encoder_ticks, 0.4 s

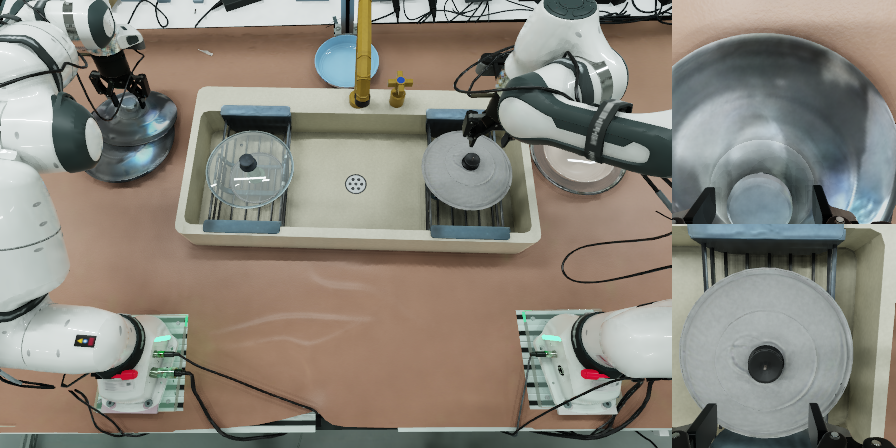R joints 12 -10 16 -132 4 121 29, 415 -295 252, -3 -1 -100, -5 -100 1, 68. L joints -4 47 16 -77 -4 106 11, 652 631 78, -27 9 -96, -4 -100 -8, 71. Camera -38 30 1035, 32 1 -95, 0 -100 -2
2180,1935,2235,544,2089,3426,2373,68,2000,2581,2225,1170,1997,3256,2177,71

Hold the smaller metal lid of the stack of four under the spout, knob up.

2186,1901,2233,534,2107,3413,2362,67,2001,2584,2226,1176,1997,3252,2177,71
